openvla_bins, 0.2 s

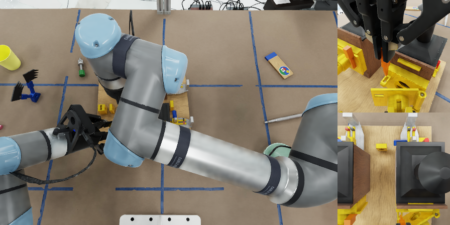R -124 -26 654, -1 35 94, 7 93 -35, 10. L -172 48 687, 58 -14 80, 58 76 -29, 32. Camera 796, 1 -35 -94

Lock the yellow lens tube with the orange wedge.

128 128 128 128 128 128 1 128 128 128 128 128 128 0
